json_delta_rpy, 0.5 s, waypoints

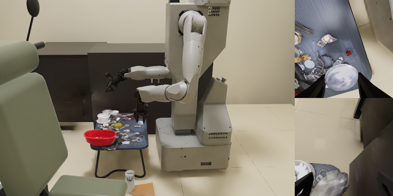R 588 -309 243, 77 -11 -63, 0 -98 18, 89. L 326 98 117, 0 -1 -100, -91 41 0, 45. Base. Head 0 75. Camera 398 1864 943, -6 -94 -34, -100 7 0

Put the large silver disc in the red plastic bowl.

{"right": {"position": {"x": 0.1, "y": 0.0, "z": -0.2}}, "left": {"position": {"x": 178.8, "y": 80.9, "z": 4.8}, "rotation": {"roll": 0.6, "pitch": 0.2, "yaw": -0.2}, "grip": 0.44}, "base": {"forward": -0.1, "left": 0.0, "turn_left": 0.0}}
